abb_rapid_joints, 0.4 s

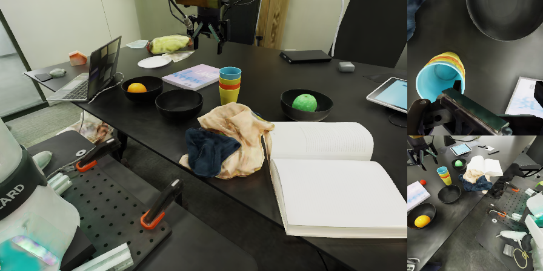R joints -2 34 20 -99 -11 131 11, 641 190 206, -1 5 -100, -19 98 6, 89. Camera 47 -307 419, 60 53 -60, 65 -76 -2
MoveAbsJ [-1.6,33.8,19.6,-98.8,-10.8,130.9,10.5], vmax, fine, tool0;
g_MoveTo 88.8;

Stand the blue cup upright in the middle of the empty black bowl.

MoveAbsJ [-2.5,37.2,16.4,-92.5,-11.9,127.7,8.2], vmax, fine, tool0;
g_MoveTo 88.6;
